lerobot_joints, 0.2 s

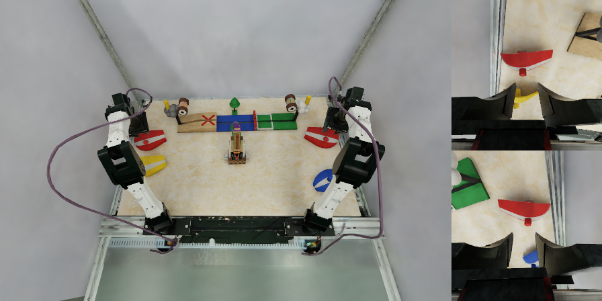R joints -20 109 97 -52 -3 -3, 416 -447 137, 40 -10 -91, -28 -96 -3, 50. L joints 20 111 98 -54 4 4, 412 455 135, 41 8 -91, 26 -97 2, 50. Camera -156 12 972, 49 4 -87, 1 -100 -4
{"right_j1.pos": -19.7, "right_j2.pos": 109.3, "right_j3.pos": 96.8, "right_j4.pos": -52.5, "right_j5.pos": -2.7, "right_j6.pos": -2.8, "right_grip.pos": 55, "left_j1.pos": 20.2, "left_j2.pos": 110.5, "left_j3.pos": 98.4, "left_j4.pos": -53.8, "left_j5.pos": 3.8, "left_j6.pos": 4.5, "left_grip.pos": 55}

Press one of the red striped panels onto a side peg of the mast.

{"right_j1.pos": -19.9, "right_j2.pos": 109.7, "right_j3.pos": 94.7, "right_j4.pos": -49.4, "right_j5.pos": -0.2, "right_j6.pos": -0.7, "right_grip.pos": 54, "left_j1.pos": 20.8, "left_j2.pos": 110.6, "left_j3.pos": 96.2, "left_j4.pos": -50.5, "left_j5.pos": 1.6, "left_j6.pos": 2.4, "left_grip.pos": 55}
